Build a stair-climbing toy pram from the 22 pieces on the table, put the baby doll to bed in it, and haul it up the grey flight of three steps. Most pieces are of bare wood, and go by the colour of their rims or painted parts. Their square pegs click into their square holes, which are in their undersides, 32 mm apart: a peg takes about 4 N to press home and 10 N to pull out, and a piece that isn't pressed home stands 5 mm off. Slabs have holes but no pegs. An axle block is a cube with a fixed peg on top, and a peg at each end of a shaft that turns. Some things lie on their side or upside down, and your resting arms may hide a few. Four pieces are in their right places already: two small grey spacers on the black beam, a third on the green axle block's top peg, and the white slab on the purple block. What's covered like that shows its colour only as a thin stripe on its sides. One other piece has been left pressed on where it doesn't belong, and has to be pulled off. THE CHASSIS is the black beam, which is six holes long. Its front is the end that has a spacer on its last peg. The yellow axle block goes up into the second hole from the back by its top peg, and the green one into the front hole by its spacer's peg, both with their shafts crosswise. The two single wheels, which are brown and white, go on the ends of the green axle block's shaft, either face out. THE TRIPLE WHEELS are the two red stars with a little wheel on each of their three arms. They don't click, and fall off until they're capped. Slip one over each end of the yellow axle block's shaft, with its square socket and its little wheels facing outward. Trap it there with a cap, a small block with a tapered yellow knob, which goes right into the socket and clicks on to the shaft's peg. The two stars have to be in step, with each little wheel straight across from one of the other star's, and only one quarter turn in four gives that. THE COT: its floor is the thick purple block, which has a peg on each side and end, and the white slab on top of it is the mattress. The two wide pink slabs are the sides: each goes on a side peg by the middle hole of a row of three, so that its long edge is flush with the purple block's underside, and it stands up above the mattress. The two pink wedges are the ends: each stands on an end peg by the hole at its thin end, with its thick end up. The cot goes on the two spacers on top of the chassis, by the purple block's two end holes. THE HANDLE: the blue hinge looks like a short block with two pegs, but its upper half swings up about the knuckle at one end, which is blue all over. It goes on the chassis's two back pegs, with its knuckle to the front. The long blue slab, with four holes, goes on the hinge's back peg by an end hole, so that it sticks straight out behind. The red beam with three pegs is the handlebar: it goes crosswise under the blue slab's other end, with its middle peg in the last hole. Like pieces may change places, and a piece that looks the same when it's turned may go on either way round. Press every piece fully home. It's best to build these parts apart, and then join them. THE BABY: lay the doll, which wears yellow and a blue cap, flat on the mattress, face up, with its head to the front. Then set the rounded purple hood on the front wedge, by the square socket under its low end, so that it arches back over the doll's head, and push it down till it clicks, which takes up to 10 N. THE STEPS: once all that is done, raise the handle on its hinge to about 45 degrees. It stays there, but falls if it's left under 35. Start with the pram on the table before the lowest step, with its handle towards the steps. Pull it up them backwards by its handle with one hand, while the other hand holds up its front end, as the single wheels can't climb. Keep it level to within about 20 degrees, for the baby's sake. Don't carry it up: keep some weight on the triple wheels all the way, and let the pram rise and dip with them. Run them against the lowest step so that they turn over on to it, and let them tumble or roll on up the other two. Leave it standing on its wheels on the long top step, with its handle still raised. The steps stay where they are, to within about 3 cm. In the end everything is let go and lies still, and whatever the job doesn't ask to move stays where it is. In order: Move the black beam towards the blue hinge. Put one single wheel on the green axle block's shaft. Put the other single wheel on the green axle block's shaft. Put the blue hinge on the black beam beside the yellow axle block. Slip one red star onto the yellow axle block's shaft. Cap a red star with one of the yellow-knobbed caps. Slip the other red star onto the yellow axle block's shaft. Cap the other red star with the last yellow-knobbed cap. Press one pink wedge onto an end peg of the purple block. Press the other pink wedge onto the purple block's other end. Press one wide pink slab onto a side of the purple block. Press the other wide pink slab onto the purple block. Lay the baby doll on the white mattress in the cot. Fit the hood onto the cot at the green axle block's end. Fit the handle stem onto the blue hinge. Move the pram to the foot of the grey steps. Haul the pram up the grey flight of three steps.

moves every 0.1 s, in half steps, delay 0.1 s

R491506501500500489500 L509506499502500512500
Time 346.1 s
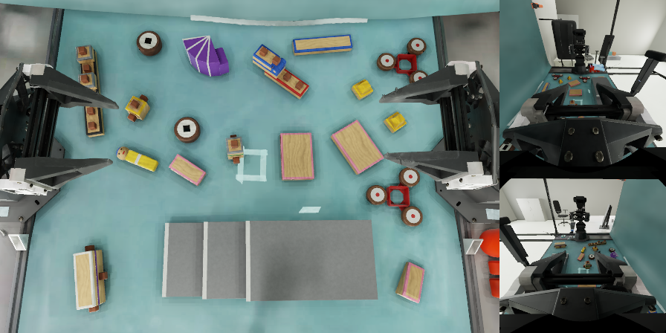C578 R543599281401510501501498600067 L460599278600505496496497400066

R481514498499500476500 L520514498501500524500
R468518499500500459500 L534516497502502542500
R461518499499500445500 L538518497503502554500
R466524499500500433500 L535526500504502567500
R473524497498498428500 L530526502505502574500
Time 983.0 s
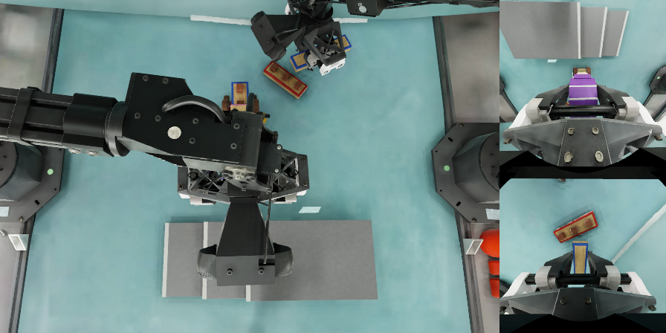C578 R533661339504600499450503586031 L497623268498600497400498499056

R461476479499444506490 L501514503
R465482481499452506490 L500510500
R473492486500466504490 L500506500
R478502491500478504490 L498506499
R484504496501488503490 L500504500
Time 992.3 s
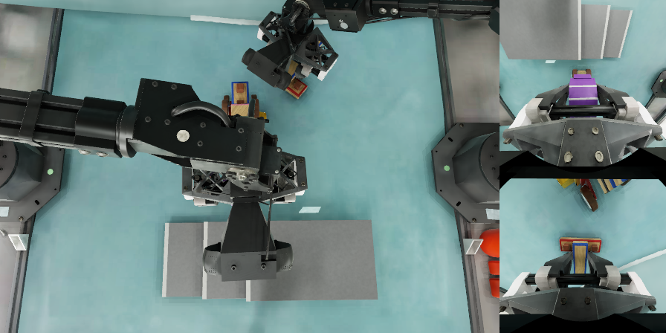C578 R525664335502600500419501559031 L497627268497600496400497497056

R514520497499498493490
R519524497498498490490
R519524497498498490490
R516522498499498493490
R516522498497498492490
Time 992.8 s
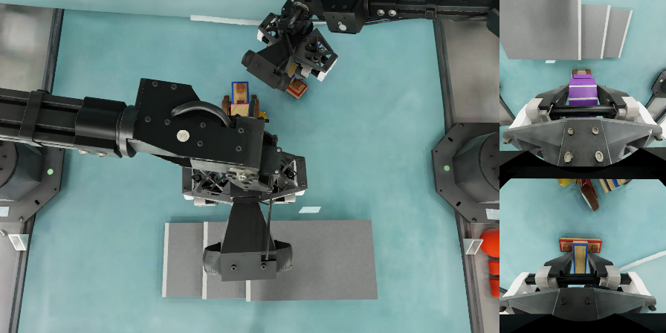C578 R525665335503600501419502558031 L497627268497600496400497497056

R516520498497500492490
R512514498498500495490
R507508499497500497490
R504506500498500499490
R504502500
R502500501
R500500500497502501490
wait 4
R501486498500506500490
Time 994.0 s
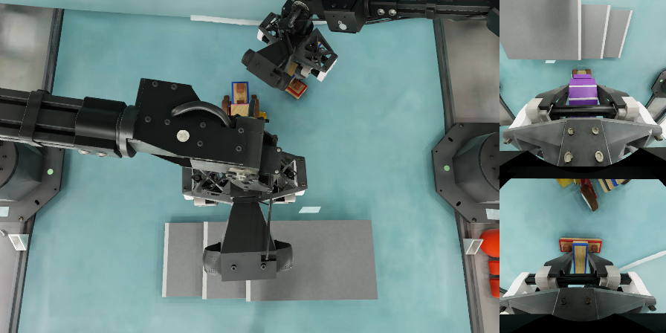C578 R525665335502600500419502559031 L497627268497600496400497497056

R503472499502514501490
R505472498504536500490
R505478498507556503490
R504478495510570507490
R505480493512578507490
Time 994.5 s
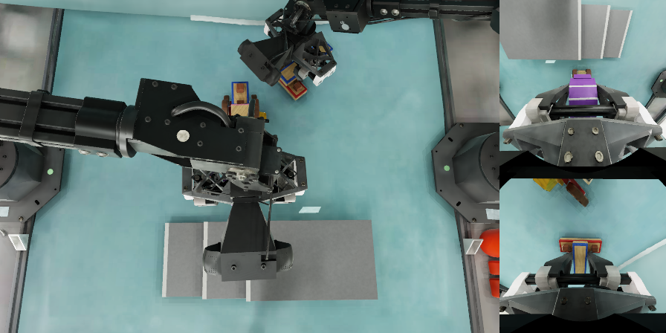C578 R527664334504600500444502583031 L497627268497600496400497497056

R503482493513580510490
R505484493511580509490
R505482493511580511490
R505484493512580514490
R505484493511580515490
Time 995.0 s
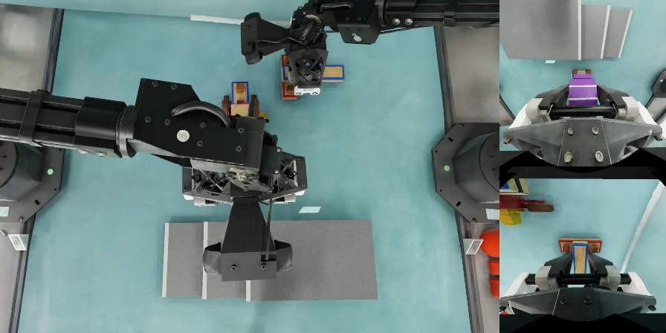C578 R529664332502600504502496600031 L497627268497600496400497497056

R503486493511580515490
R503486493508578517490
R504486491506578518490
R505488493506570516490
R504486495506564516490
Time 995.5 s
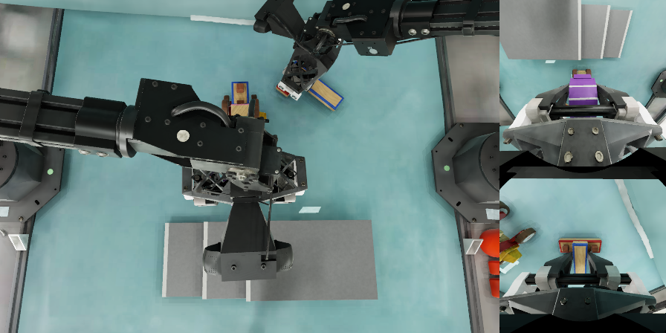C578 R531664330498600508564495577030 L497627268497600496400497497056

R503486497507552514490
R500486496505544513490
R498486499506530511490
R498484499504522510490
R497490503505512509490
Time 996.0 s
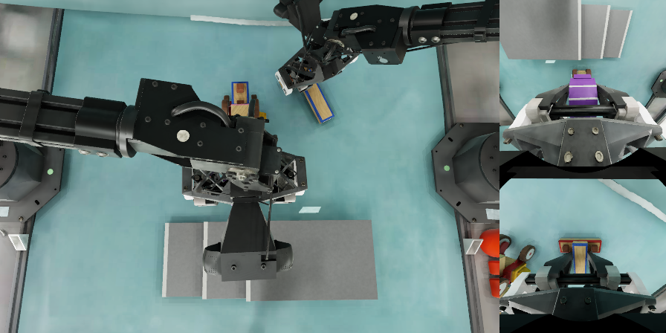C578 R532665329495599511588499547030 L497627268497600496400497497056

R495498502505504504490
R494498504
R495500502
hold
hold
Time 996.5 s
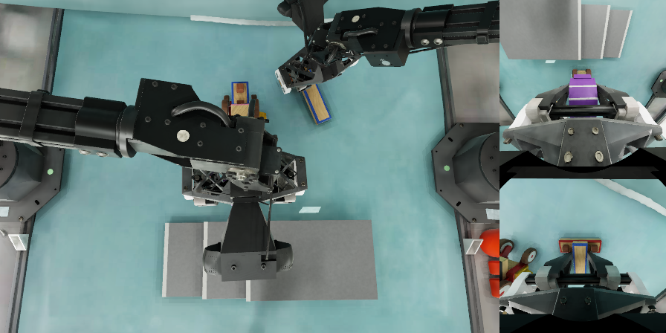C578 R531665329493599512590501543030 L497627268497600496400497497056

R499500502502498501515
R497500501502498501515
R499500502502498501513
hold
hold
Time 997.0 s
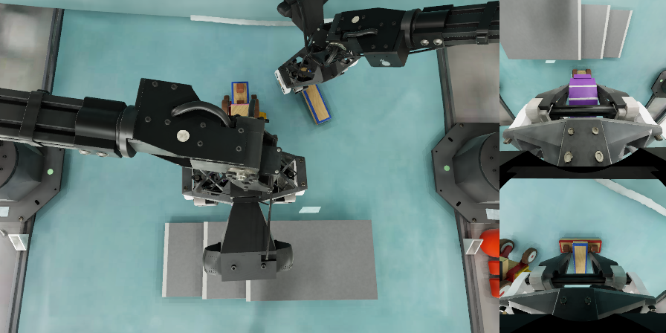C578 R531665329493599513590501543044 L497627268497600496400497497056

hold
hold
hold
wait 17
R506500492
R509502484
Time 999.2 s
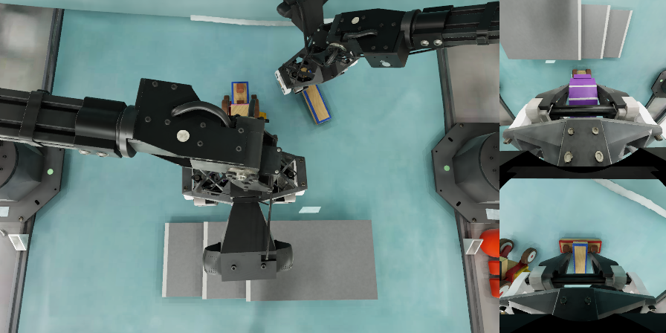C578 R531665329493599513590500544044 L497627268497600496400497497056

R517502466
R523502451500500500500
R526504439
R527504436498500499500
R525504447
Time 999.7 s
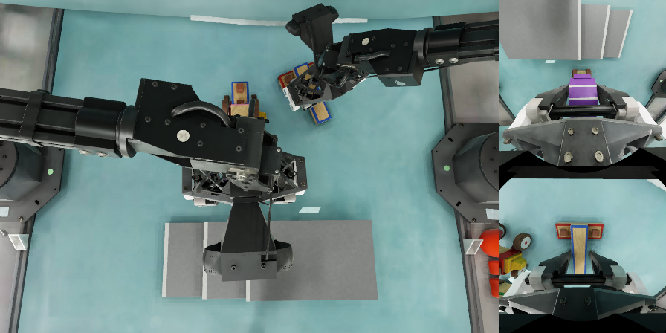C578 R536666319494599513590500544044 L497627268497600496400497497056

R521504457
R517504470
R510504481
R506504492
R503502497
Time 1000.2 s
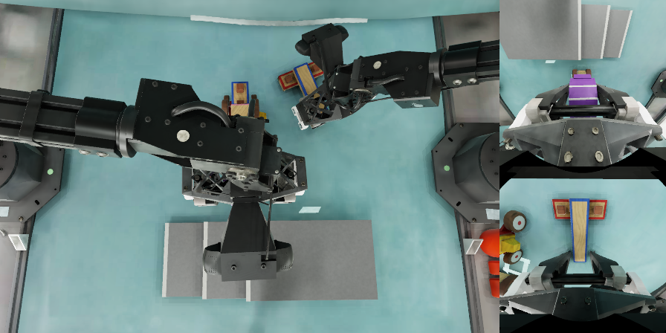C578 R539667312494599512590500544044 L497627268497600496400497497056

hold
hold
R504502500
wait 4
R503504499
R503506499499500497500
R501506498499500497460
R501506498499500497460
R500504500499500497469
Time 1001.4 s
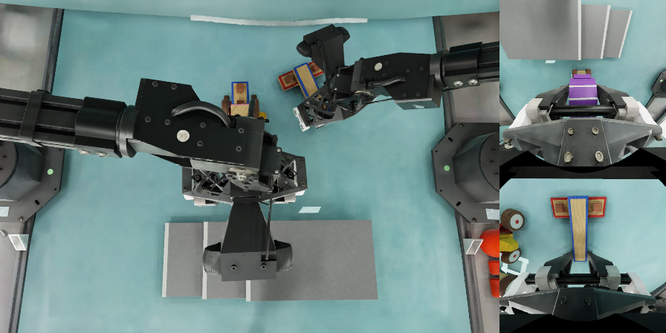C578 R540667312494599512590500543031 L497627268497600496400497497056

R500504500499500497470
R500504500499500497470
R498504499
R498504499
R500506500
R497504501
R498504499
R498506499
R498504499
R498506499
R498506499
R497504501
R498504499
R498504499
R498506499
R497504501
R500506500
R498504499
R500506500
R500506500
R498504499
R498504499
R497506501
R498506499
R497504501
R500506500
R498504499
R498486499
R497466501
R481438505498504499490
R460412511498508504490
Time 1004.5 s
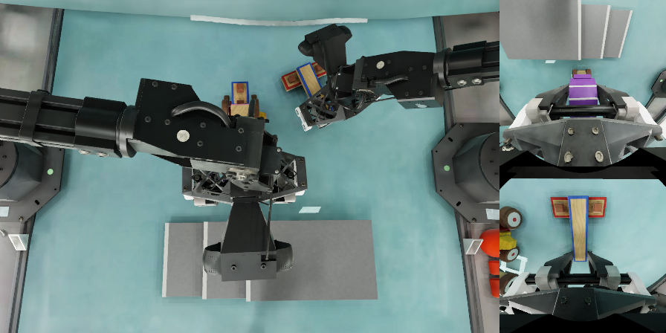C578 R540663312497599511591498542030 L497627268497600496400497497056

R435404514497514503490
R419402518493520501490
R410408516491524501490
R413416515490524498490
R414430513490524498490
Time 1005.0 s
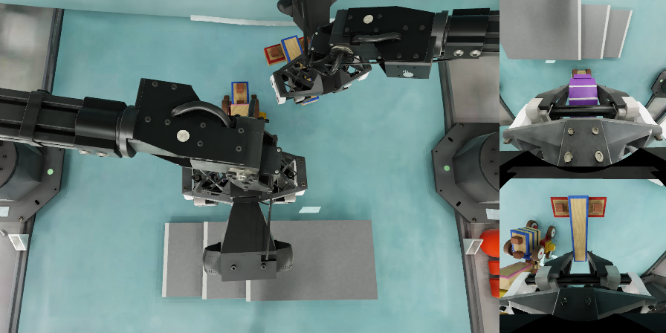C578 R527645314498600508595500531030 L497627268497600496400497497056

R413440511491524501490
R409456509491524501490
R408466507491524501490
R419476502491520501490
R426480499493518501490
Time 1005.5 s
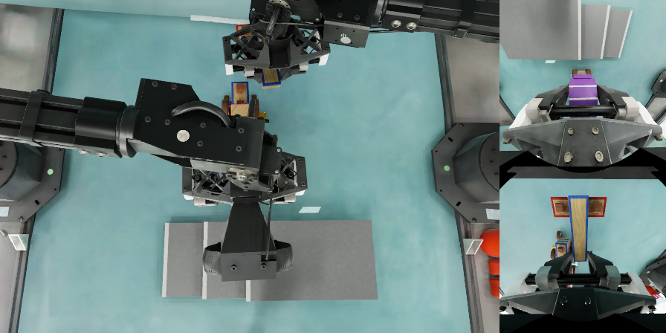C578 R507635316500600500599500510030 L497627268497600496400497497056

R439484500495514502490
R448486500496512500490
R465498500497508501490
R478510500
R487506501
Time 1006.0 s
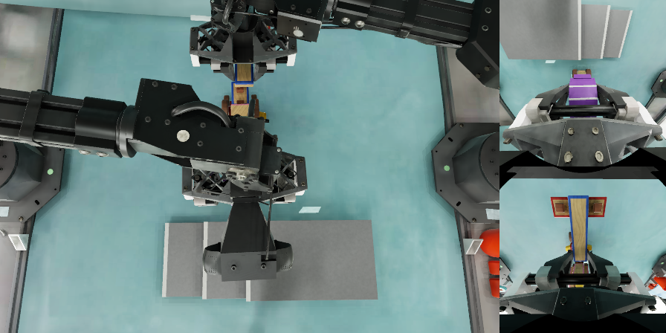C578 R499635316501600497600499502030 L497627268497600496400497497056

R488498502
R491494501
R492494499
R493492501
R493492501
R492492499
R493492501
R493492501
R494492499
R493492501
R493492501
R493492501
R492492499
R493492501
R494494499
R496496500
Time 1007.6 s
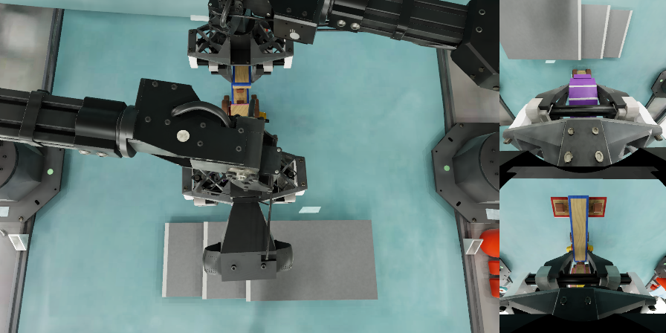C578 R498636316501600497600499502030 L497627268497600496400497497056

R496496500
R496492500
R496494500
R496494500
R496496500
R496494500
R496496500
R496494500
R496496500
R497496501
R497498501
hold
R498496499
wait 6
R500504496
R499510493500496500490
R498514488500494500490
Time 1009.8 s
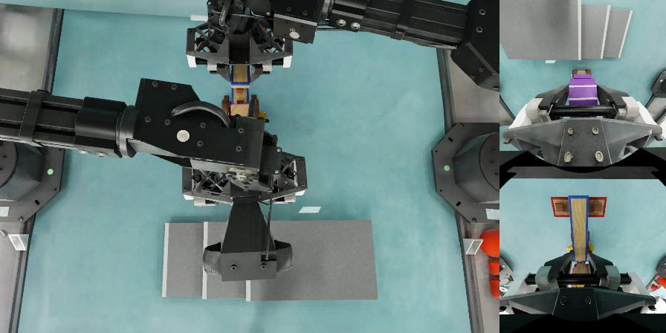C578 R497635316500600497600500502030 L497627268497600496400497497056

R500520489500492500490
R505518493
R508514497
R507508499
R507504499
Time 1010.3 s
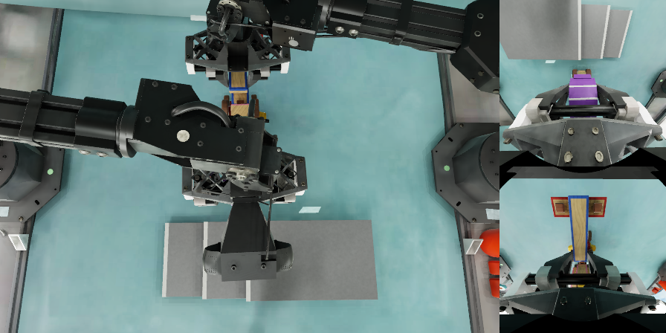C578 R497637314499600497600501504030 L497627268497600496400497497056

R507502499
R504502500
hold
R503498499
R504500500
R504500502
R504500502
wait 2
R504500500
R504498500
hold
R503500499
R504502500
R502500501501500498490
R500498500
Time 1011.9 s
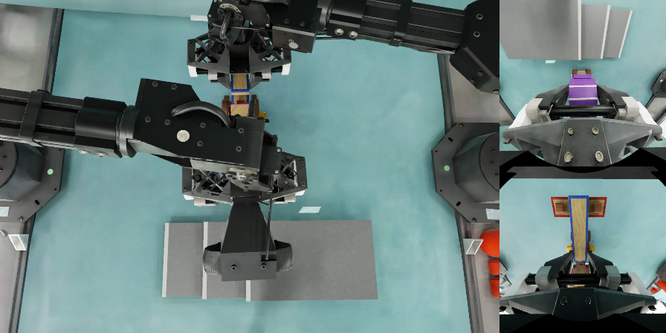C578 R497638314500600497600500505030 L497627268497600496400497497056

R500500500
R500502500500504500490
R500502500500500500490
R500504500499496497490
R500506500499498497490
R499506502498502499490
R497508501
R498508499
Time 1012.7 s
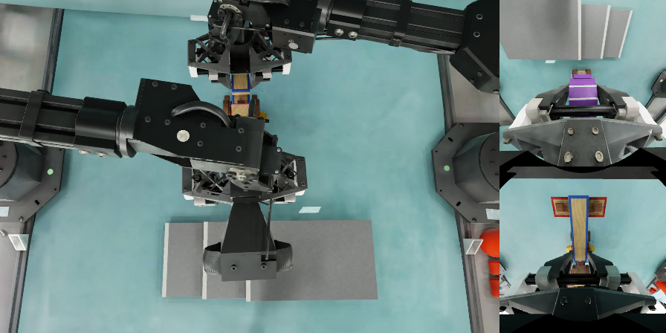C578 R498638314500600497600500506030 L497627268497600496400497497056

R499506502
R499508502
R499506502
R498506499
R499506502
R499508502
R498506499
R499508502
R499508502
R499506502
R499508502
R499506502
R498506499
R499506502
R498504499
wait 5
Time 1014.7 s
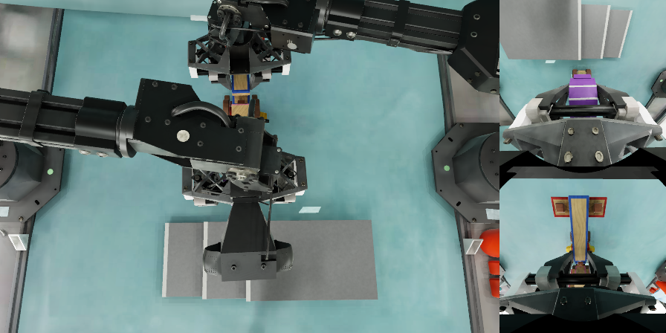C578 R498639314501600496600499505030 L497627268497600496400497497056

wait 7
R500502500 L500504500
R500506500 L499508502
R500508500 L500510500
R502510501 L500512500
R505520498502500496490 L499518502
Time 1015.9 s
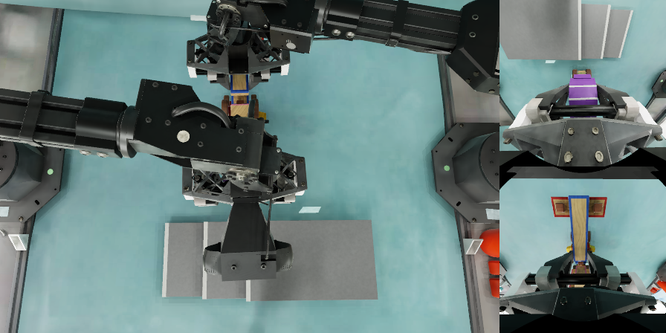C578 R497639314500600496600500505030 L498628268497600496400497497056

R509526499501500494490 L495524502502500505490
R512534498499500491490 L493530506501500507490
R514538497500498489490 L492534503502500510490
R514536497499498491490 L492532503503500508490
R512530497499500491490 L492528503501500507490
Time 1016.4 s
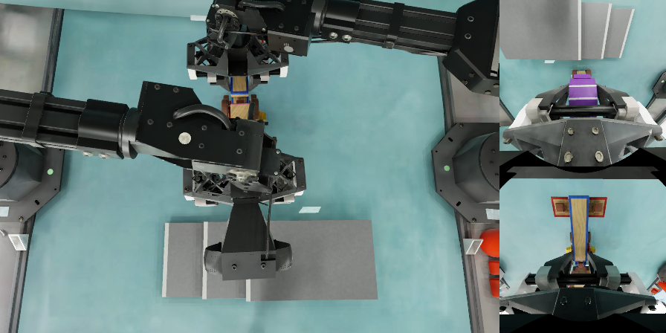C578 R497641315501600497600499505030 L497629268497600496400497497056

R512528497499500491490 L494530504501500507490
R512528497499500491490 L494530504501500507490
R510520498498500495490 L497520503
R508514497500500496490 L497514501501500503490
R507510499499500497490 L497510501
R505502498 L498504499500500500490
R503500497500500500490 L500504500
R503498499 L500500500498500499490
R503496499
R503496499
R504500500
R503496499
hold
R503496499
R503498497
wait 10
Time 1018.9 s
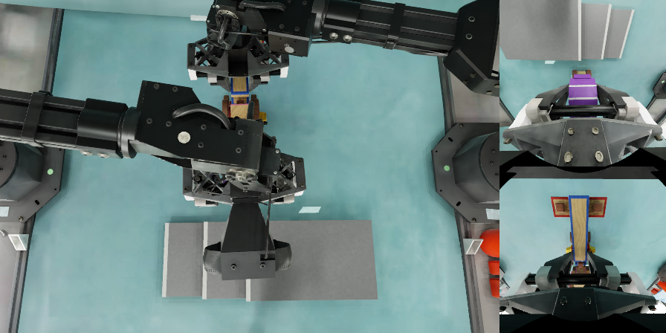C578 R497641314501600497600499505030 L497629268497600496400497497056

hold
R500502500 L502504501
R500504500 L500506500
R504514500499498497490 L498514504501500503490
R506522501498498495490 L496522505502500505490
R507528499499498493490 L495530507503500508490
R509536499498500490490 L492538508505500509490
R509536499498500490490 L493536506505500509490
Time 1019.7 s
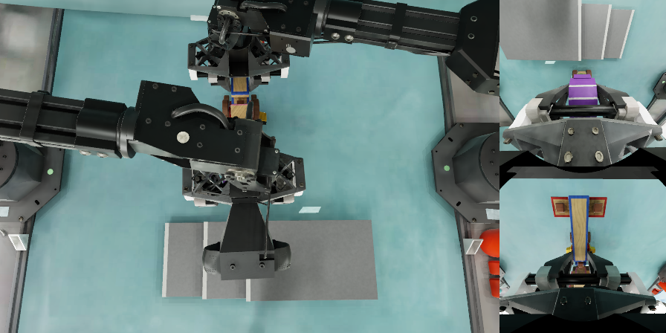C578 R497641314501600497600500505030 L497629268498600495400498497056

R509532499499498493490 L494536504504500510490
R506526501498498495490 L495526507503500508490
R504518502 L497518503502500505490
R503514499500500496490 L499512502
R500508500499500497490 L502508501501500503490
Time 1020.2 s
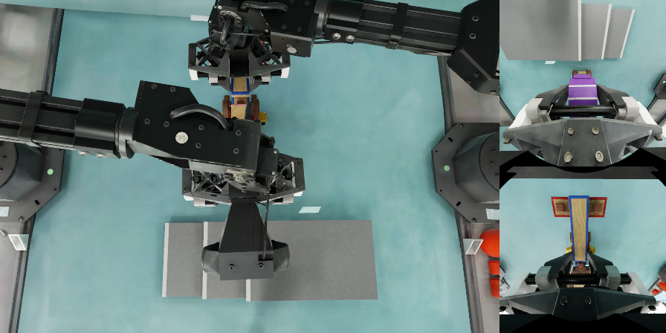C578 R498641314501600497600500505030 L497629268498600496400498498056

R500506500 L502506501
R499502502 L500504500499500502490
L502504501
R497504501 L501506503
R496504500 L501506503
R496504500 L500504500
R496504500 L502506501
R496504500 L501506503
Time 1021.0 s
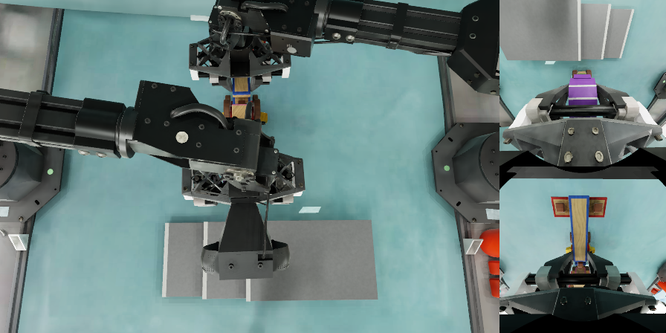C578 R498641314501600497600499505030 L497629268498600495400498498056

R496504500 L502506501
R496504500 L502504501
R496504500 L501504503
R496504500 L502506501
R496504500 L504506502
R496504500 L501504503
R495504502 L502504501
R496504500 L502506501
R496504500 L501506503
R496504500 L502506501
R496504500 L502506501
R496504500499498502515 L502506501502498501514
R496504500499498502515 L502504501502498501512
R496504500499500502512 L502504501502498501510
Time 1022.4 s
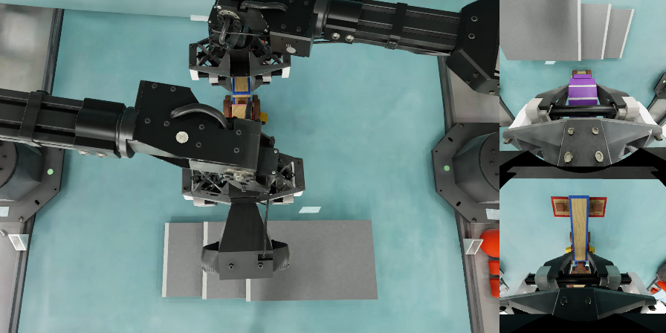C578 R498641314502600497600498505037 L497629268498600495400498498061

R497504501
R497504501
R497502501
R497502503
R498506499
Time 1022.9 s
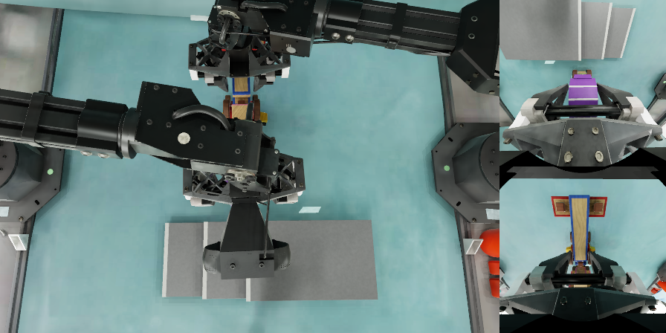C578 R498641314501600497600499504043 L498630268498600496400497497066

R497502501
R499504502
R497504501
R499504502
hold
R497504501
hold
R499504502
R499504502
R497502503
R497502501
R497504501
R498480499
R499458502
R510436502493476510500
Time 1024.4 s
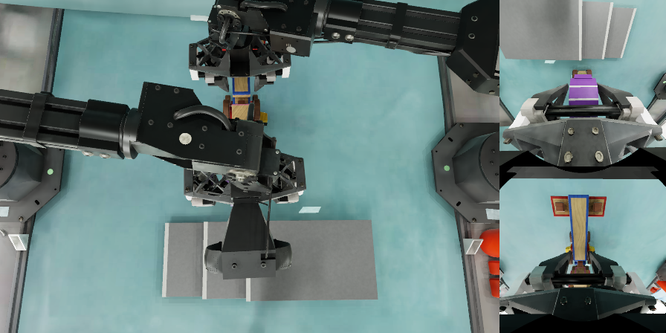C578 R498640314502600497600498505043 L498630268498600496400497497066

R523428503485454520500
R543432505481438533500
R559446510481432540500
R565456506489432547500 L498482499
R567462496491432551500 L498462499
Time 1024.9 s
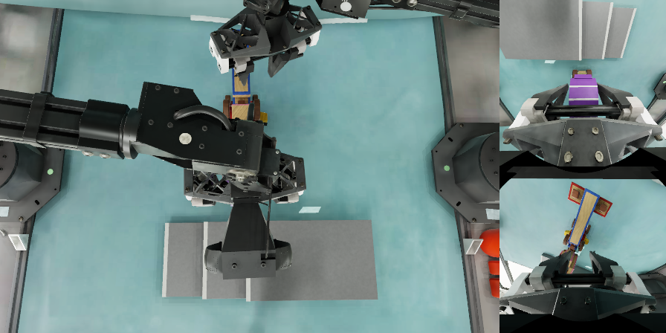C578 R508626313485597482584522550043 L498629268497600496400497497066

R567466490500434556500 L500434511
R570474489505438559500 L501414522
R569482490516444559500 L500432565503500499500
R571488491522450560500 L502456603
R572500494532458557500 L501492616503496497500
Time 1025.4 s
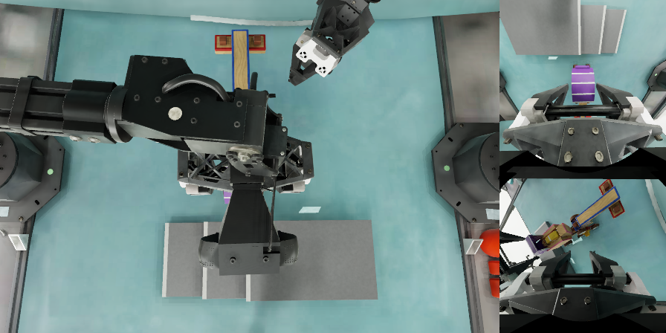C578 R524619309456586476531540586043 L498618276496600497400496499066

R571506496537464557500 L498516608503494497500
R565514500539474547500 L496532576
R560522502539480541500 L492538555
R550526504535488530500 L492534534
R543530505530494521500 L492530518
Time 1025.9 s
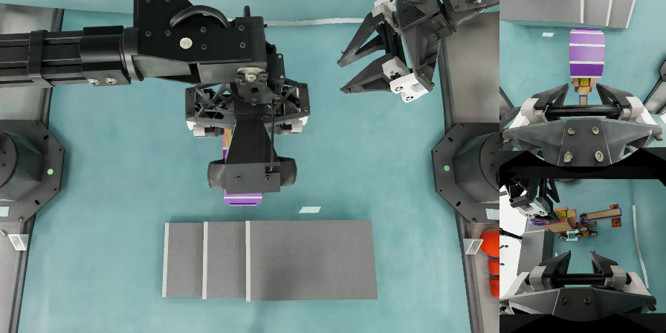C578 R538619308433573487498515599043 L498624291497600498400497496066

R532528507522498516500 L492516508
R523526508515500511500 L493504506
R512520507505502504500 L493494506
R503518508 L493496506
R498516506 L494496504
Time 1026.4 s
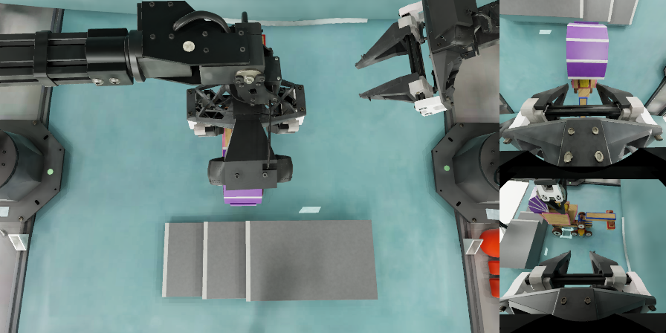C578 R545622308426567496492497600043 L498627292497600498400497496066

R497514507494504498500 L494494504
R497514507494504498500 L496494505
R497514507 L496494505
R498514506494504498500 L496494505
R495514507 L496494505
R496514505494502498500 L496492505
R496514505494502498500 L496492505
R496516505494502498500 L496496505
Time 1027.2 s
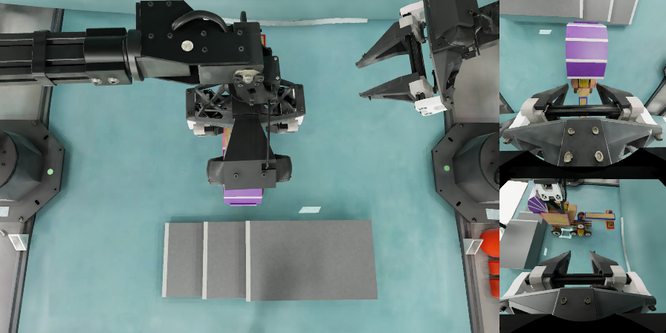C578 R545622308426567497493497600043 L498627293498600498400498496066

R496516505494502498500 L497498503
R495514507494502498500 L497498503
R495514507494502498500 L496496505
R495514507494504498500 L497496501
R497516507494504498500 L497496503
R498516506494502498500 L497496503
R496516505494502498500 L497496503
R496514505494502498500 L498496504
R497514507494504498500 L497496503
R497516507494504498500 L497494503
R498516506494502498500 L497496503
R498516506494502498500 L497498503
R497514507494504498500 L498498504
R495516507493504497500 L497498503
R497516507495504496500 L498496504
R497516507495504496500 L498498504
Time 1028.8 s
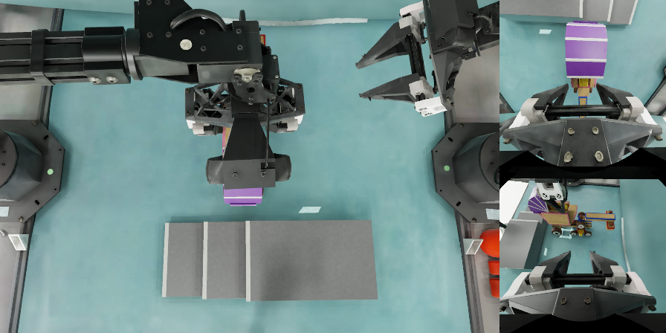C578 R545622308426567497493496600043 L498627293498600498400498496066

R496516505494502498500 L498498504
R496512505494502498500 L498496504
R496514505493502497500 L497496503
R496514505494502498500 L497496503
R495514507494502498500
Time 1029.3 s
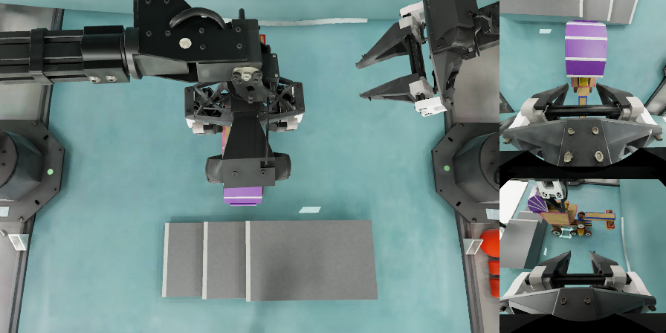C578 R545622308426567497493497600043 L498627293498600498400498496066

R495514507494502498500
R495514507494504498500
R495514507494504498500 L498506499503504499500
R495514507494502498500 L498508499503506497500
R495514507494502498500 L496512498501506498500
R496514505494502498500 L498514495501506498500
R495514507494502498500 L498510495
